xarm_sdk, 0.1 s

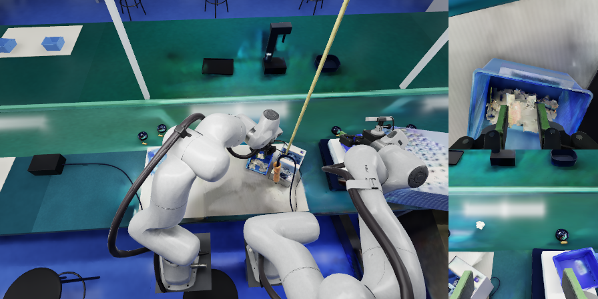R 352 -546 390, 84 1 -55, 1 -100 0, 86. L 450 -229 65, -1 0 -100, -19 -98 0, 29. Camera -178 6 1176, 52 -3 -85, -6 -100 0
right.set_servo_cartesian([352.0, -546.5, 389.9, 179.9, -56.8, 0.8])
right.set_gripper_position(850)
left.set_servo_cartesian([450.1, -228.5, 65.5, -179.8, 0.4, -11.2])
left.set_gripper_position(292)

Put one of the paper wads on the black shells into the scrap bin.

left.set_servo_cartesian([455.0, -233.7, 44.3, -180.1, -0.3, -11.1])
left.set_gripper_position(0)
